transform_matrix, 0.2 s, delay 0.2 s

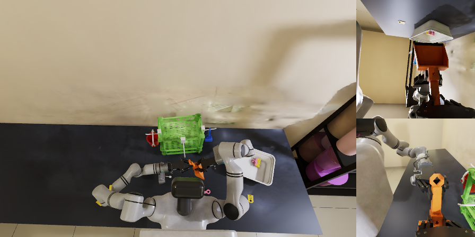R 249 -80 306, -13 81 -57, 99 11 -8, 24. L 248 -38 350, 15 -99 2, 98 14 -11, 18. Camera -126 14 1422, 54 2 -84, 3 -100 -1
right matrix: 0.001 0.991 -0.134 0.249 0.572 0.110 0.813 -0.080 0.820 -0.078 -0.567 0.306; gripper: 0.024
left matrix: -0.108 0.983 0.146 0.248 -0.039 0.143 -0.989 -0.038 -0.993 -0.113 0.023 0.350; gripper: 0.018

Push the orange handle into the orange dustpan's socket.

right matrix: 0.001 0.991 -0.136 0.248 0.567 0.111 0.816 -0.078 0.824 -0.078 -0.562 0.307; gripper: 0.000
left matrix: -0.109 0.983 0.146 0.248 -0.034 0.144 -0.989 -0.039 -0.993 -0.113 0.018 0.349; gripper: 0.029
